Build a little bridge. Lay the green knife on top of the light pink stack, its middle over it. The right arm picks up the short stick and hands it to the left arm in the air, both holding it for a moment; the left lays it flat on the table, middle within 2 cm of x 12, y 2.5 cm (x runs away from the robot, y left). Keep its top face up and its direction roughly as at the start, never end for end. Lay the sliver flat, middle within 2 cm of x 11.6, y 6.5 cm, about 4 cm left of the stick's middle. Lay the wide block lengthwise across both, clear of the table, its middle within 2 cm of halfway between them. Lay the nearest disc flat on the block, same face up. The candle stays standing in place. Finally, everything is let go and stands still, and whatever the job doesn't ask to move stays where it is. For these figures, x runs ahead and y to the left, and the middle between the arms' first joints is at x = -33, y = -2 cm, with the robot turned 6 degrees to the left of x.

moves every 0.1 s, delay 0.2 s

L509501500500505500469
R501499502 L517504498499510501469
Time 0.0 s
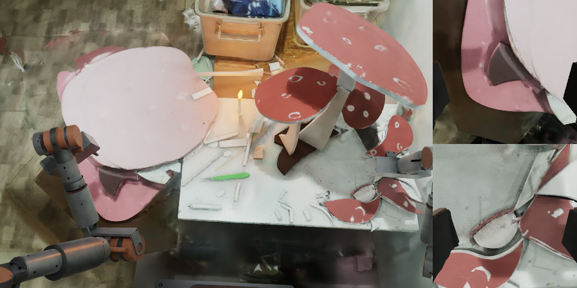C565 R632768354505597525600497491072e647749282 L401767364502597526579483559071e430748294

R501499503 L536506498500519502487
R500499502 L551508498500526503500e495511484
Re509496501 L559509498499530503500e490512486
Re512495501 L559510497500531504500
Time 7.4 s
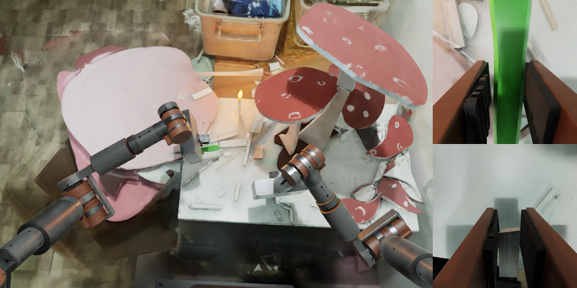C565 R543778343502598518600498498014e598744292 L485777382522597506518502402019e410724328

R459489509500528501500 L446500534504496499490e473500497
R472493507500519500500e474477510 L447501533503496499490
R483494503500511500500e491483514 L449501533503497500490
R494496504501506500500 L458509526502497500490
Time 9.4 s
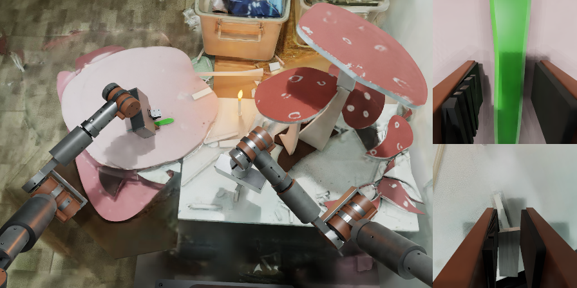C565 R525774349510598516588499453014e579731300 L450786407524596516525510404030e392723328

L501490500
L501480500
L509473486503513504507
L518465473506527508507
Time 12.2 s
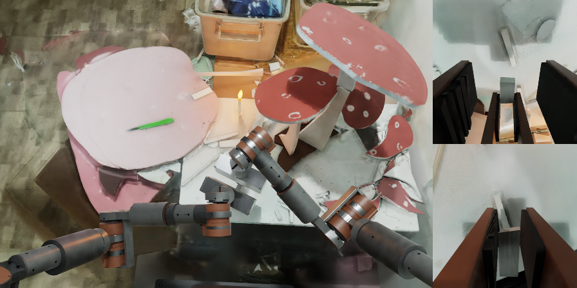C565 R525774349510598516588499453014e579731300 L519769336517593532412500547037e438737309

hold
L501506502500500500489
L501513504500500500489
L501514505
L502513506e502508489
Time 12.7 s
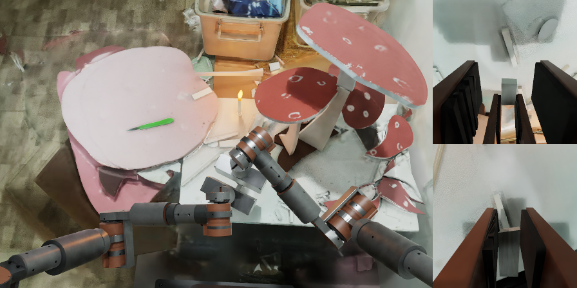C565 R525774349510598516588499453014e579731300 L519770336517593532412500547029e438737308

L502509505e504508487
L501505502
L500502501499500500482
L500500500500500500482
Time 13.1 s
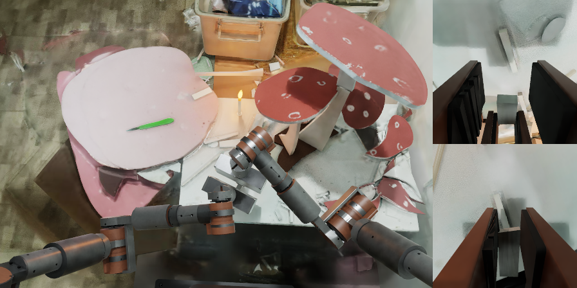C565 R525774349510598516588499453014e579731300 L520775338516593532412499547027e438739305

L500500500500500500494
hold
hold
hold
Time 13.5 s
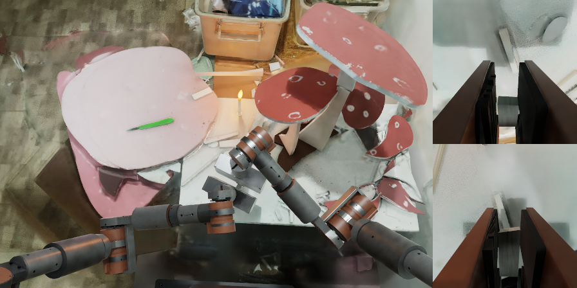C565 R525774349509598516588499453014e579731300 L520775339516594531412500548013e438739305

L500500500500500500505
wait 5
R500500500500500500514
R500499500500500500512
hold
hold
hold
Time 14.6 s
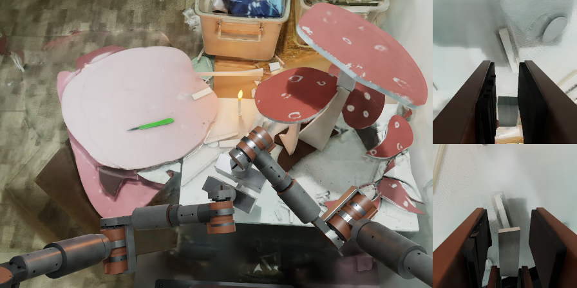C565 R525774349509598516588499453026e579731300 L520775339516594531412500548013e438739305

hold
R503494504
R506487509
R527487502500499500500
R546491492e540515508
R552500486501488500500e555522504 Le503504492
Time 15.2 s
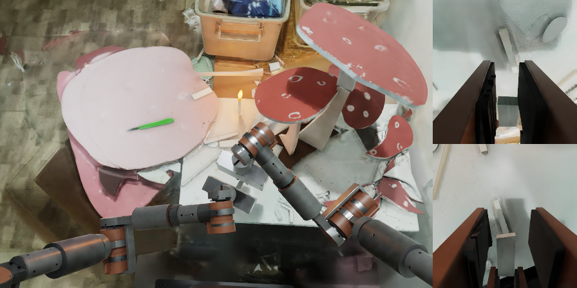C565 R528770351509598516588499453026e582731302 L520775339516594531412500548013e438739305

R557506481501477499500 Le503505491
R555513477501467499500
R550517477502459499500
R544516479502463499500 L497503505497493500500
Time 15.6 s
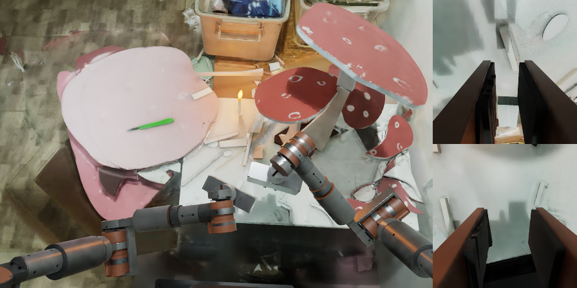C565 R549770343505598519597499477026e605738302 L520775339517593531412500547013e439740303

R538513482501470499500 L495507510493485500500
R526509488500480499500 L492513518487472501500
R516506493500488499500 L490517525482462502500
R508503497500494500500 L492522523483464502500e518473519
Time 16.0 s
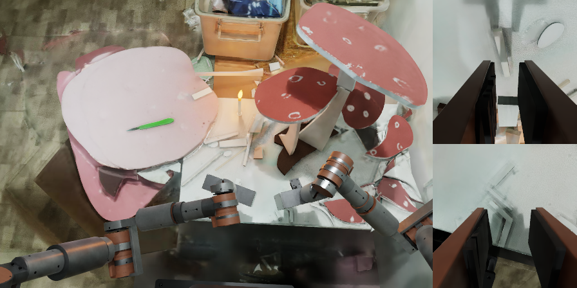C565 R565775334495598521596499527026e631742298 L518778342511596526405502531013e442738303

R503501499 L493526519485469501500e507472525
Re506494505 L493524513492484501500
Re506493507 L497521504498496501500
L499516499
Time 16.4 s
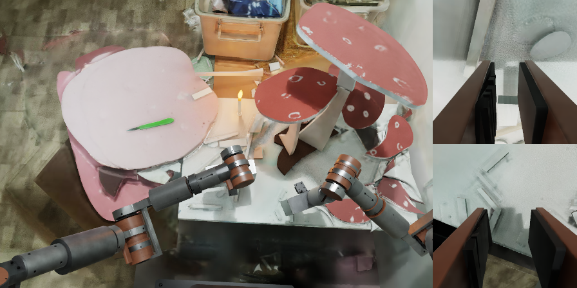C565 R567777332494598520593499536026e637741297 L516787352500600506402501483013e449729309

L500509498e491495511
L500504499500501500514e489493515
L496502502500501501510
Re505495505
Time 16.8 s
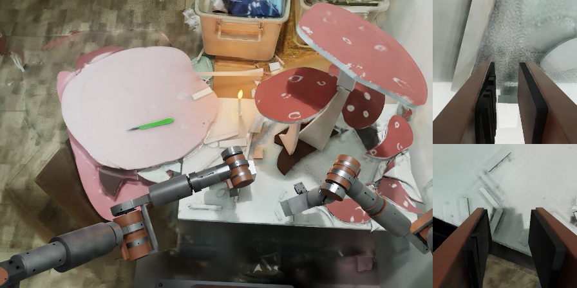C565 R567776332494598520593499536026e639739298 L516793352500600504402501481021e448727312

Re504495504
hold
hold
hold
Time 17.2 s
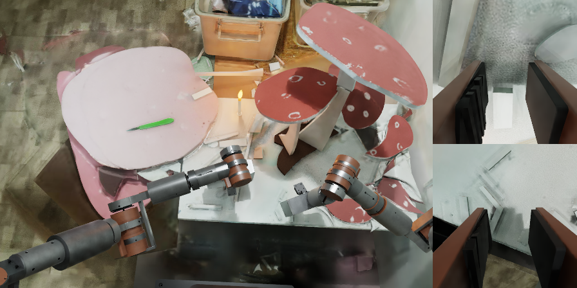C565 R567777332494598520593499536026e639739299 L515793352499600504402500481023e446726313

L501492500
L500483500
L503476509497489495520
L506472519495477491520e492483518
Re505494505 L507482527492468488506e488483520
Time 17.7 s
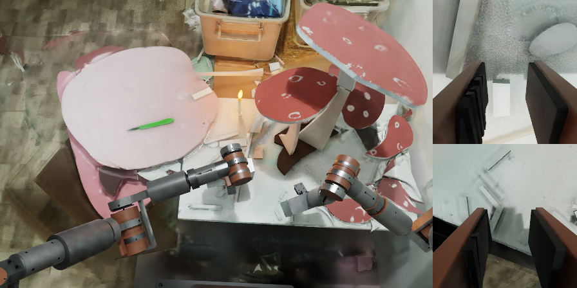C565 R567777332494598520593499536026e639738299 L515789352500600503402501478030e446725315

Re505493506 L506494534491463486500
L506498535490461485500
L506499533489461484500
L506499533489460484500e484502506
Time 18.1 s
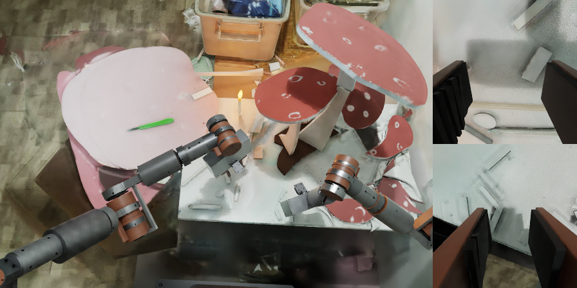C565 R567776332494598520593499536026e640737301 L520782366523597494432512428043e443721320

L506499532490462486500e484504505
L505502532490464486500
Re505493506 L506505529490465486500
Re506492506 L503516518494477492500
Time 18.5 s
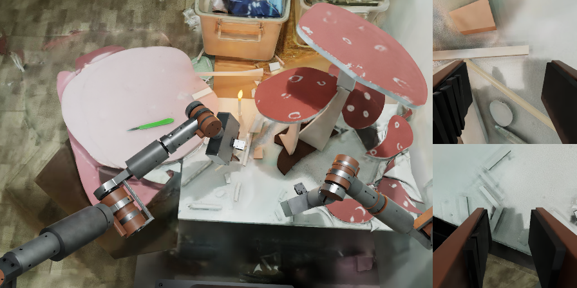C565 R567777332494598520593499536026e641737301 L524781381548588500486507401043e438722321

L501526508497490496500e494503500
L500521502498496498500e492499505
L497514500
L499509500
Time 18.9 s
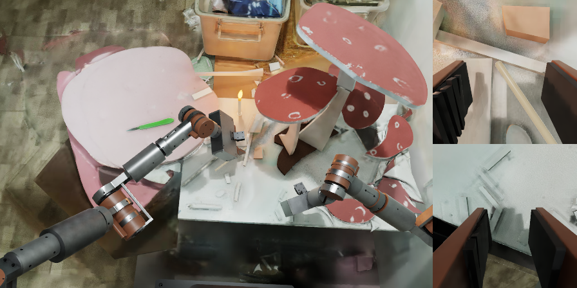C565 R567776332494598520593499536026e642735302 L525790386555584504509499400043e437724320

L500506500
Re504494505 L500503499
Re504494505 Le495498504
L500501498e492500504
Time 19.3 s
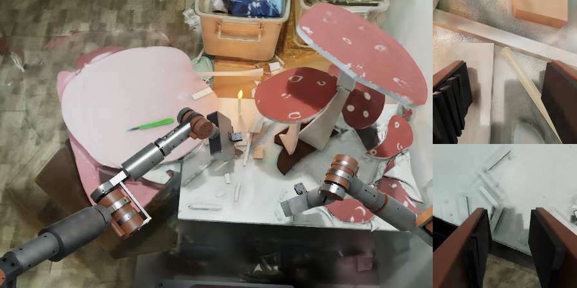C565 R567777332494598520593499536026e642735302 L524791387555583505510500400043e436724321

L498501496
L498501495
L498501495
R493502497 L499496498
